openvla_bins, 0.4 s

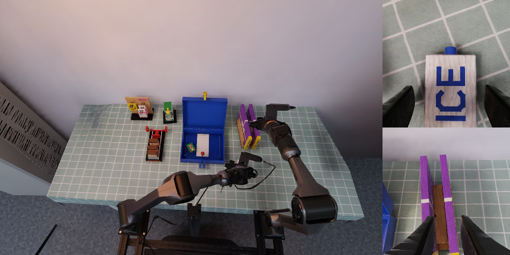R 313 -30 958, 3 -23 97, 100 2 -2, 23. L 241 200 1071, 21 5 98, 92 32 -21, 64. Camera 1053, -2 -50 -86

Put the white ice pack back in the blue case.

128 128 128 128 128 128 59 128 129 129 128 128 128 167
